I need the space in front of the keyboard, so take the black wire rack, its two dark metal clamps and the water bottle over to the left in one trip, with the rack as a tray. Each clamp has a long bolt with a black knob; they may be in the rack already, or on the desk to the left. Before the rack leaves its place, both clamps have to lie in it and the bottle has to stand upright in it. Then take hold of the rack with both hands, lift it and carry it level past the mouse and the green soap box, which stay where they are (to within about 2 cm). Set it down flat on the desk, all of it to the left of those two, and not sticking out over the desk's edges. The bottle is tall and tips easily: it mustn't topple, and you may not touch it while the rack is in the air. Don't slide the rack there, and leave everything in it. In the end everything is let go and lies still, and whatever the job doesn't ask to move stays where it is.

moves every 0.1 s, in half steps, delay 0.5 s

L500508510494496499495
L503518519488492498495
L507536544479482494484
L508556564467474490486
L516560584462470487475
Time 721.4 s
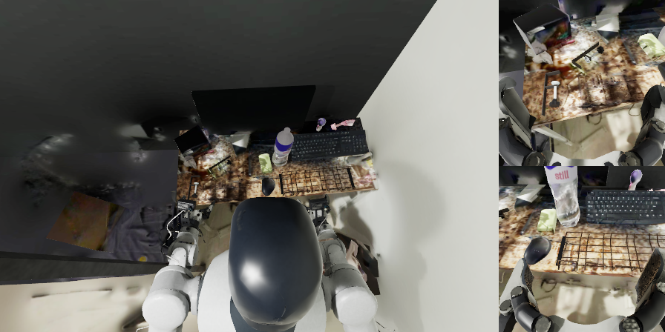C567 R568762327486524596599497515121e594739189 L445760324513526596599498488121e430737187

L517564592460466487482
L522564597458466487473
L520566597455466488481
L520564601457464489473
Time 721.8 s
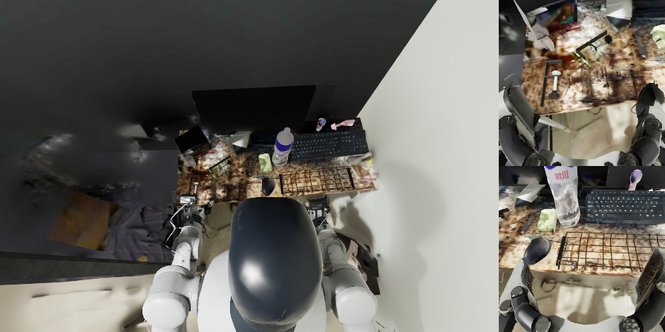C567 R568762327486524596599497515121e594739189 L445767330503540592600495499108e434743195

L520568599458464487482
L517564590459468489477
L511558579461472491485
L509538556473480493487
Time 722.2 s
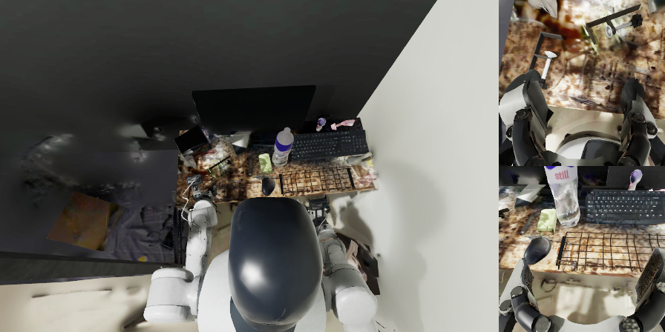C567 R568762327486524596599497515121e594739189 L447783346486569571596491527076e446755225

L506520537485488495494
L503510517492494497500
L501502504
hold
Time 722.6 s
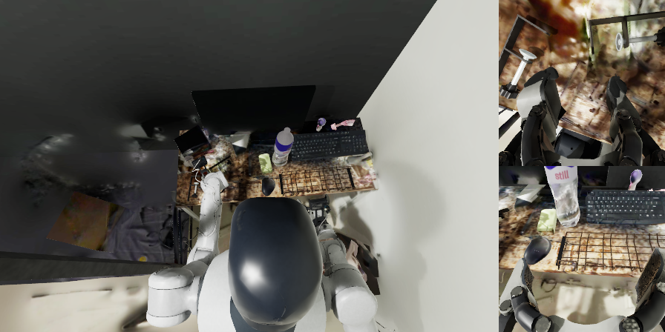C567 R568762327486524596599497515121e594739189 L450798364477588542585497553045e455752258

hold
hold
L499512504500502500500
L494522509
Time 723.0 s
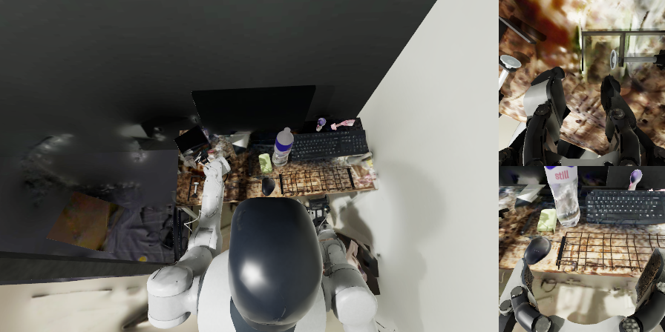C567 R568762327486524596599497515121e594739189 L451802370477592531580500559037e457745273

L490534512498504500500
L485540516
L484538513
L488534510
L490528509
L493522507
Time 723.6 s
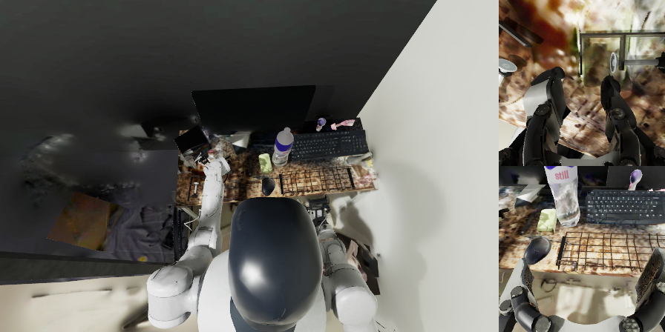C567 R568762327486524596599497515121e594739189 L451805371478592531581500558037e457744274

L495512505500502500463
L496504501500502500463
L496500501500500500477
hold
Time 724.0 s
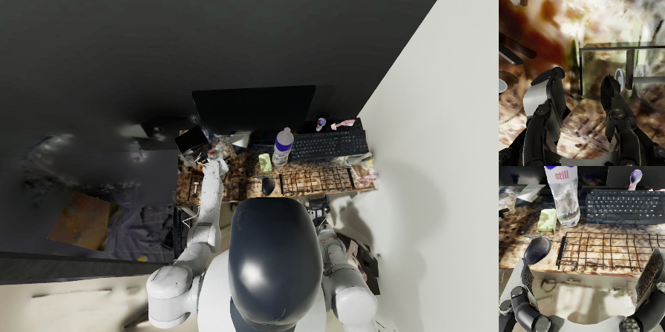C567 R568762327486524596599497515121e594739189 L448813374478593531582500558037e456742277

hold
hold
hold
L498488500
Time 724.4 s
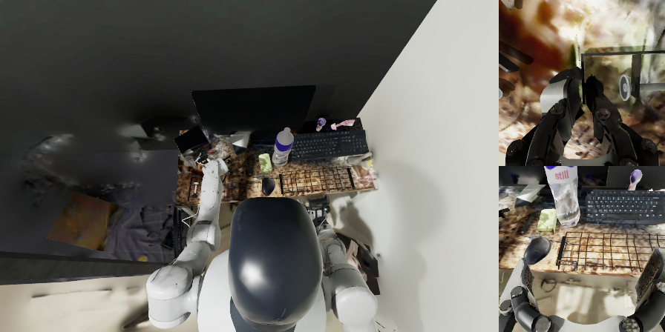C567 R568762327486524596599497515121e594739189 L448815375478593531582500557003e456741278

L498474500
L497466504
L497466504
L498480502
L500492502
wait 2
